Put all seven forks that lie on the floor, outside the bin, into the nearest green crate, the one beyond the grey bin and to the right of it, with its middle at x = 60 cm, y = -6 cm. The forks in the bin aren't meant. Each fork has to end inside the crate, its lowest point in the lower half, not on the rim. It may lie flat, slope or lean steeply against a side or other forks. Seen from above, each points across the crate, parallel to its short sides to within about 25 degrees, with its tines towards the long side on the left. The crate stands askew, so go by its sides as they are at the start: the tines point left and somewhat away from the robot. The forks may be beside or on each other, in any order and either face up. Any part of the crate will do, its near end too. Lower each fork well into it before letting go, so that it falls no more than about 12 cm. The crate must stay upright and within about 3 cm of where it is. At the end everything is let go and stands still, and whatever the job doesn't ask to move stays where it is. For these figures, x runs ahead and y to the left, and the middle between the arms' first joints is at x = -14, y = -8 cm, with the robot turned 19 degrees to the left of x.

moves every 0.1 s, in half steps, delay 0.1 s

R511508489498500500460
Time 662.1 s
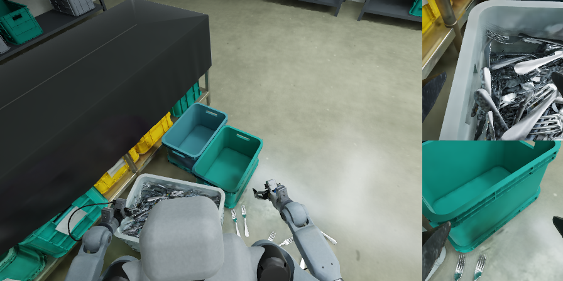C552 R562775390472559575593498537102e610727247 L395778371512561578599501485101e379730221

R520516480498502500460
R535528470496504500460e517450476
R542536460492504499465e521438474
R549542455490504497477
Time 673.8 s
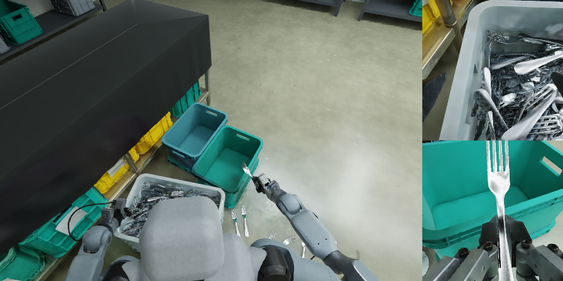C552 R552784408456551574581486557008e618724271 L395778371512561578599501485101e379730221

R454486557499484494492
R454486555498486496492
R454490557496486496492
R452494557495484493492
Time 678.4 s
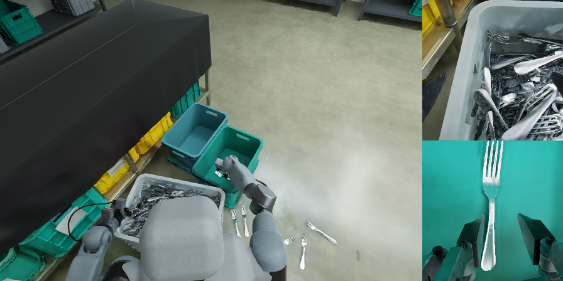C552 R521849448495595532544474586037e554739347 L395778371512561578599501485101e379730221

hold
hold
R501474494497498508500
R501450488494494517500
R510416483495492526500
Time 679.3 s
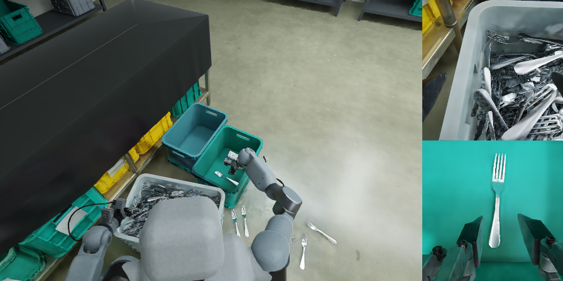C552 R526826441471592525543490590037e580733341 L395778371512561578599501485101e379730221

R530398459502496522500
R536406449502498520500
R540408446502502518500
R549424437502506516500
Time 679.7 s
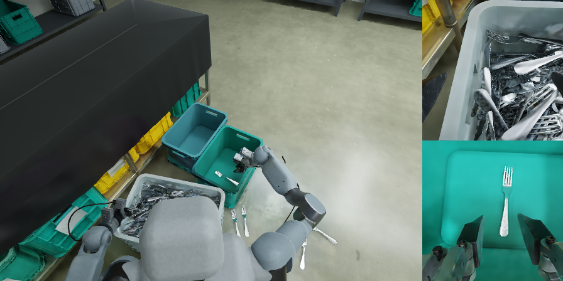C552 R534806432457587524543496590037e598728330 L395778371512561578599501485101e379730221

R552438431502508516500
R549468433501510512500
R542486442501512508500
R536502444499514506500
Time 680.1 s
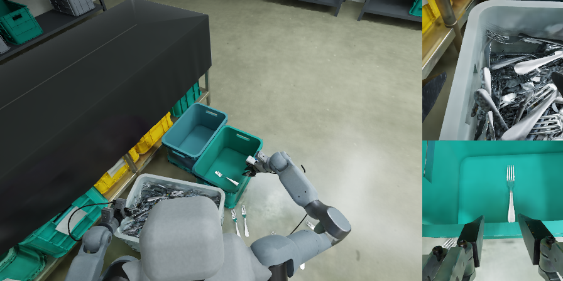C552 R545796419450582529550500586037e612722313 L395778371512561578599501485101e379730221

R538510444500514504500
R538518444498514504500e538456442
R538522444498514504500e534450449
R542528444498514500500
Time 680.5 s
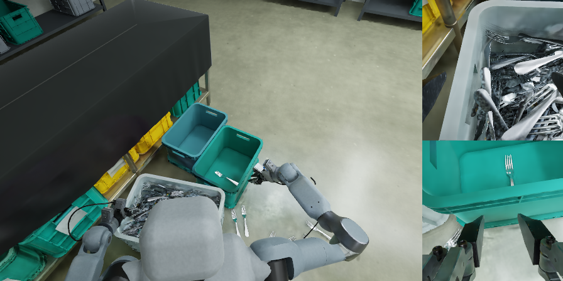C552 R553797409451580535560502580037e620716301 L395778371512561578599501485101e379730221

R538530442496514502500
R536528445496516502500
R540530448496516500500
R536532445496514500500
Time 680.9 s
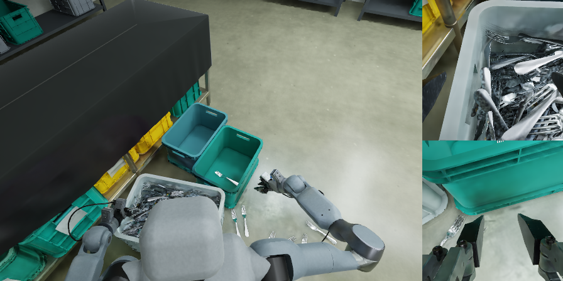C552 R562803399455580539569504572037e625706292 L395778371512561578599501485101e379730221

R538532446496514500500
R538532446496516502500
R538534446496516502500
R538536444494516499500
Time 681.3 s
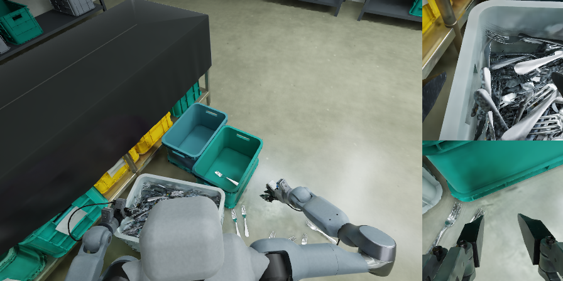C552 R570808390459580544577505563037e628695289 L395778371512561578599501485101e379730221

R538536444494516499500
R538534446494516499500
R538536446494518499500
R538534446494518499500
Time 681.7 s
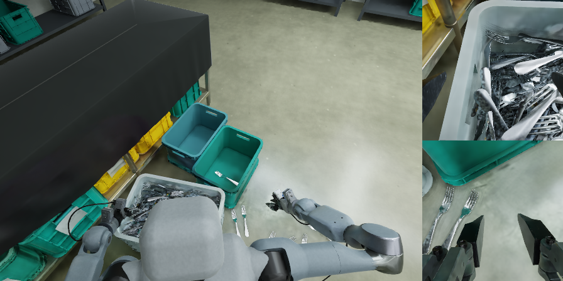C552 R579815380465581546585506553037e628686289 L395778371512561578599501485101e379730221

R536536444494518499500
R538534446494518499500
R536534445494518499500
R540532448494520499500
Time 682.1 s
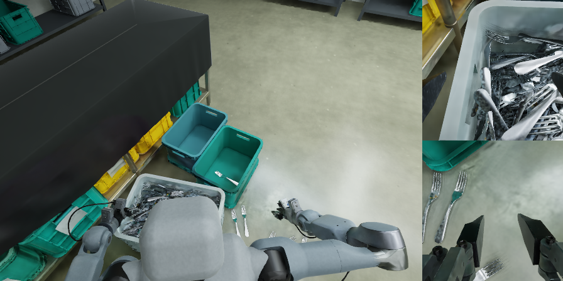C552 R587821370472583548591508540037e628682290 L395778371512561578599501485101e379730221

R538532446494520499500
R538532446494518499500
R536532445494518499500
R542532446494520497500
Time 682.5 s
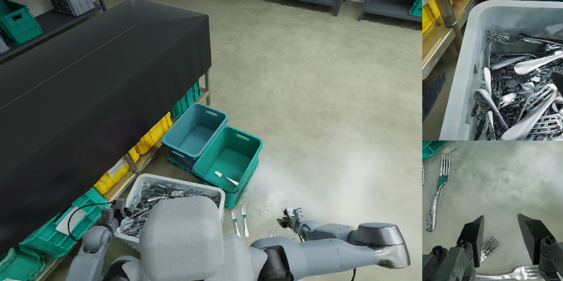C552 R594827360479585549596509527037e628681290 L395778371512561578599501485101e379730221

R544530446494520497500
R542530444496520498500
R542530444496520498500
R540532442494520497500
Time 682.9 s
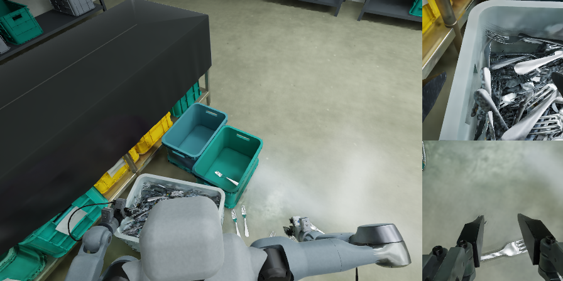C552 R603832350487586549599507513037e628681290 L395778371512561578599501485101e379730221

R542530444494520497500
R540530446494520497500
R540532446494520497500
R538532448496520498500
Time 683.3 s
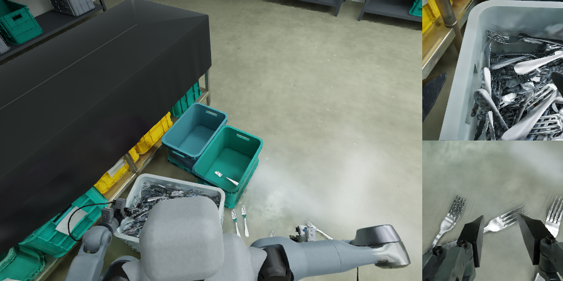C552 R611838339496588547600506498037e628683289 L395778371512561578599501485101e379730221

R540532446496520498500
R540534446494520497500
R540536448494520497500
R523522468498512498500
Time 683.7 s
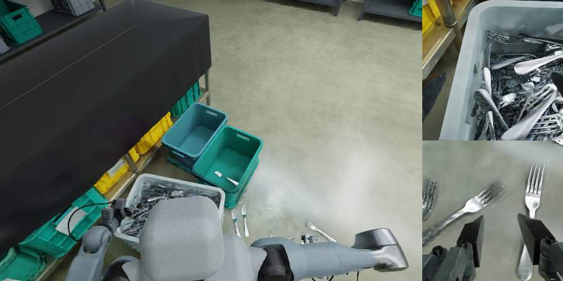C552 R619844329504589545599504484037e628687288 L395778371512561578599501485101e379730221

R521522472498510498500
R523524472498512498500
R523526470496512498500
R514516481498508498500
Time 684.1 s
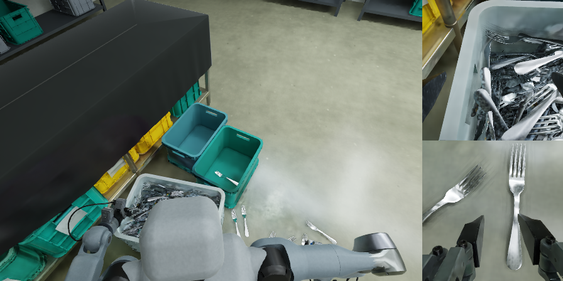C552 R623849323509590543597502476037e628691286 L395778371512561578599501485101e379730221

R511516487500508498500
R510518485498508500500
R510518485498508500500
R511514489
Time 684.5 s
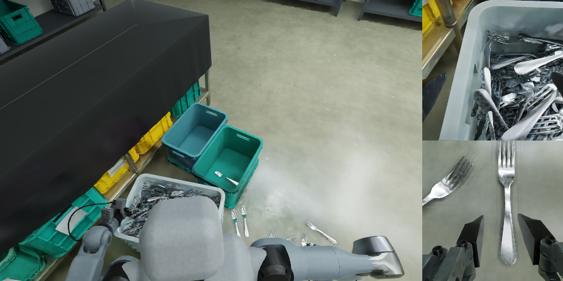C552 R625852321512590542596501470037e628694284 L395778371512561578599501485101e379730221

R507512491500506500500
R509512491500506498500
R507512491498506498500
R507512491
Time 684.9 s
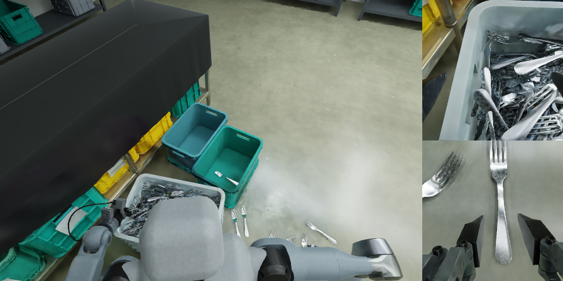C552 R627854319514590541594501467037e628696283 L395778371512561578599501485101e379730221

R504508496
hold
hold
hold
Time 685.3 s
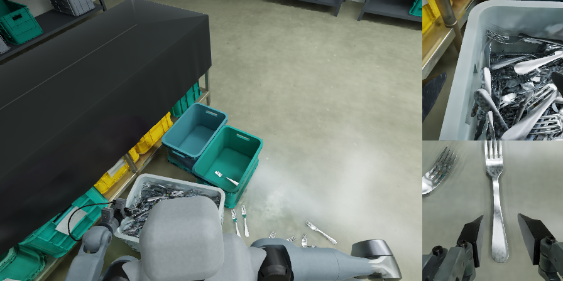C552 R627855318515590540594500466037e628697283 L395778371512561578599501485101e379730221

R504510517
R508518535
R510522541502498500500
R510522537
R510526523
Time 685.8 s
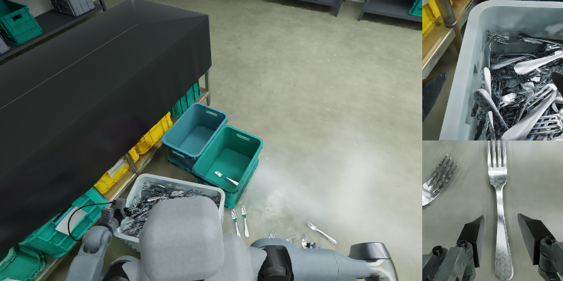C552 R628859323514591540594500467037e627701282 L395778371512561578599501485101e379730221

R506528519
R503524510
R503518506
R504508504502500500463
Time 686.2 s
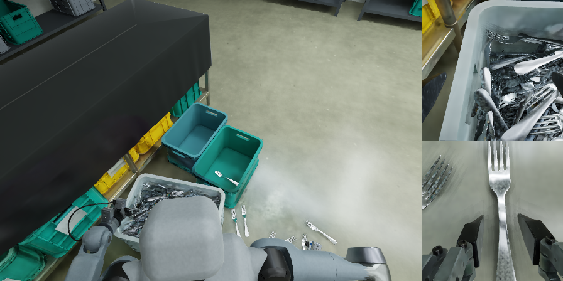C552 R629864326514591540594500467037e626707280 L395778371512561578599501485101e379730221

R502502502500500500463
R502500500500500500474
R500500500500500500492
R502500500500500500492
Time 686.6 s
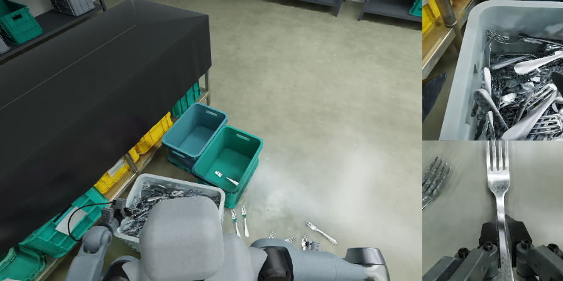C552 R629865326514590540594501467008e626707280 L395778371512561578599501485101e379730221

R502500500500500500492
R502480500
R502460500
R486436517491500489492
R467424527480500480492
R443432548487498489492
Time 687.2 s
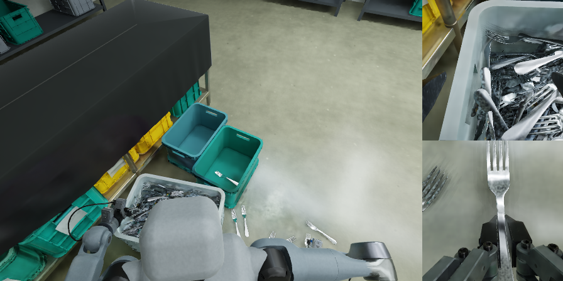C552 R631856326521592534594491466008e627700283 L395778371512561578599501485101e379730221

R444448550496498496492
R467474527
R485490512
hold
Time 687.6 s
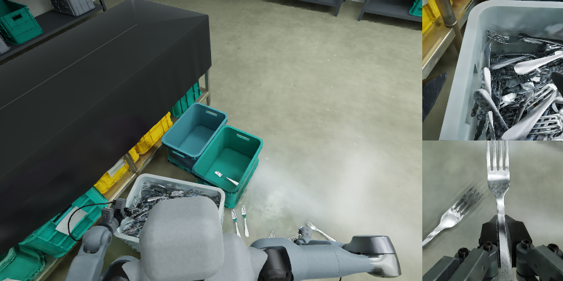C552 R623847334525592531593486467008e628694286 L395778371512561578599501485101e379730221

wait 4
R484484516498500498492
R468466533496498496492
R443444562500496496492
R432432573
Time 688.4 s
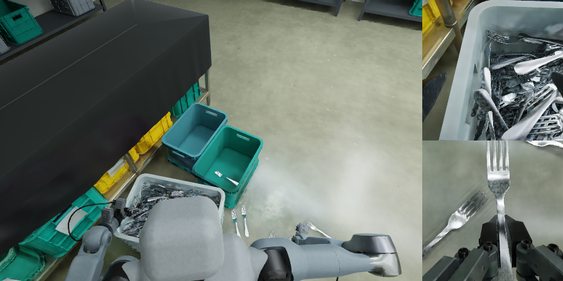C552 R619843337527592529593482468008e628693287 L395778371512561578599501485101e379730221

R423428580504496500492
R425428581506496499492
R425430579506496499492
R421432578506494503492
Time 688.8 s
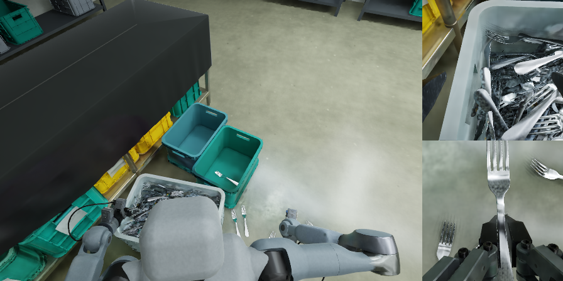C552 R607829352530590531593480470008e628693288 L395778371512561578599501485101e379730221

R421432578508494503492
R425430579508494501492
R422430576506492503492
R423426578506492503492
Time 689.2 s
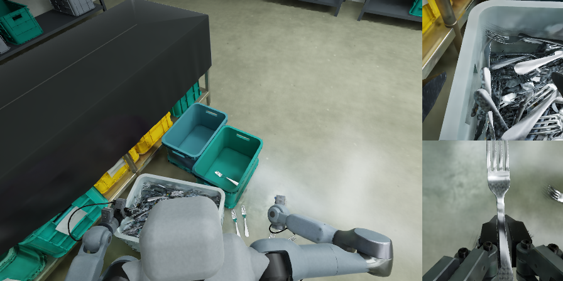C552 R593815366528589535594480474008e627699289 L395778371512561578599501485101e379730221

R426424577508490501492
R424422574508488501492e480566518
R424422572510484499492e477560524
R424420572514482499492
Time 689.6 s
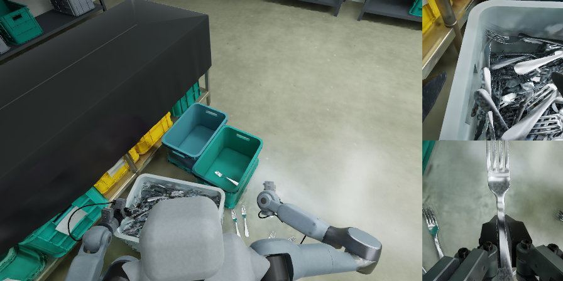C552 R579800380527588540596480481008e624711292 L395778371512561578599501485101e379730221

R422422570520480498492
R420428572526478497492
R428448557524480497492e484516535
R439464544520484498492e490504533
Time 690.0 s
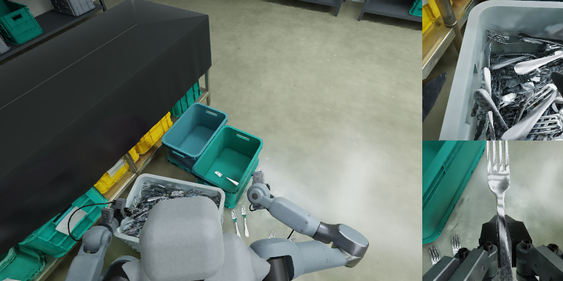C552 R564785395522579557597479492008e619719298 L395778371512561578599501485101e379730221

R445474542518484498492
R443478544520484498492
R441486542518482500492
R443494542516482500492e487510525
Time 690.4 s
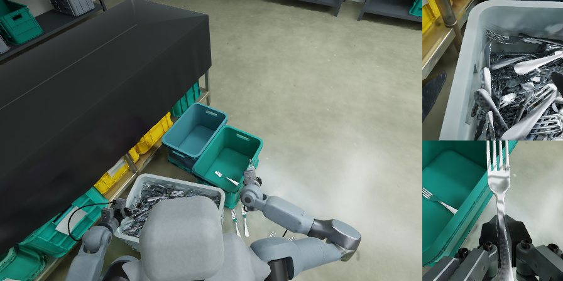C552 R553779405516569571597477501008e617722304 L395778371512561578599501485101e379730221

R447498545514482497492e487506531
R443502544512480497492
R443506544510480497492
R445510542508478497492
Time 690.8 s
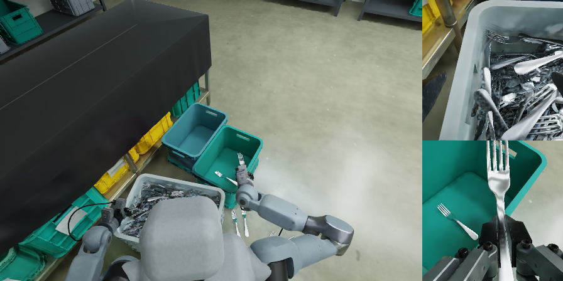C552 R541777414506560579596475512008e614724309 L395778371512561578599501485101e379730221

R447516545506478499492e489498531
R451522545504478498492e488492535
R453526545502474496492
R453532543500474496492
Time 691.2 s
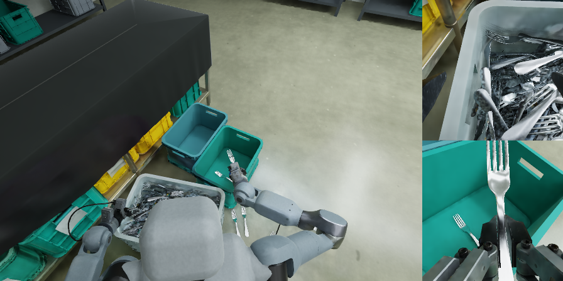C552 R529780423492557582592473528008e611724314 L395778371512561578599501485101e379730221

R459540542497474494492
R462546540495472493492
R472552539493472493492
R478560536489472493492e485478543
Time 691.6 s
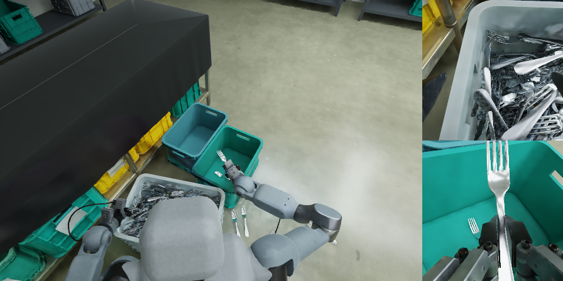C552 R520789430477560577583470548008e608724321 L395778371512561578599501485101e379730221

R487564531485472492492e483476546
R495564530483474490492
R501568526483478490492
R502570522481480488492
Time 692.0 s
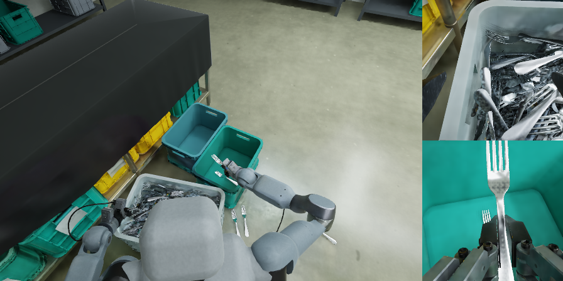C552 R516802435465569563569473568008e604720329 L395778371512561578599501485101e379730221

R506572519481482486492
R508570519481484486492
R510572517479488486492
R512570517482490484492
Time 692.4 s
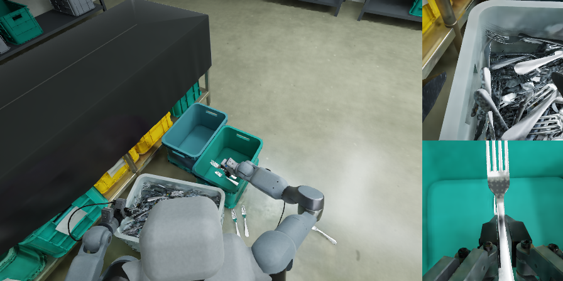C552 R515816437464581547556478580008e596720338 L395778371512561578599501485101e379730221

R510570515484492482492
R513572513484494482492e430498551
R511572513484498480492e422500548
R512564515488500479492
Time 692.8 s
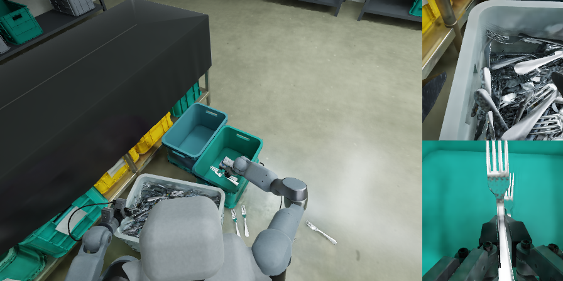C552 R516831439472590534548483586008e584720347 L395778371512561578599501485101e379730221

R507542511493500487492
R507534509495500489492
R509536509495502487492
R499534506495502487492
